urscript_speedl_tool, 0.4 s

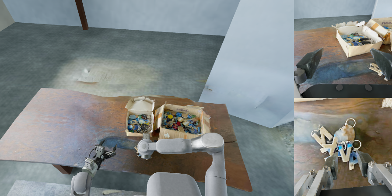R 19 1127 494, 0 94 34, 100 0 1, 37. L -216 988 493, 33 26 91, 94 0 -34, 88. Camera 1188, 2 74 67, 100 -3 0

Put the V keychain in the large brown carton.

speedl(in_tool([-0.028, 0.001, 0.007, -0.06, -0.04, 0.14]), a=5) # right
rq_move(149) # right
speedl(in_tool([0.000, 0.000, 0.000, 0.00, 0.00, 0.00]), a=5) # left
rq_move(0) # left
